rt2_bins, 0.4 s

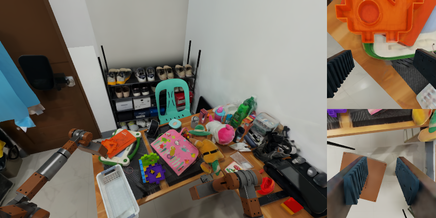R 340 -189 182, 28 8 -96, 27 -96 0, 35. L 593 373 83, 24 -9 -97, -31 -95 1, 79. Base. Camera 58 -1 920, 75 -2 -66, -1 -100 1

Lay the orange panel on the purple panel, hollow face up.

0 128 128 128 128 128 128 152 142 129 118 128 128 128 24 128 128 128
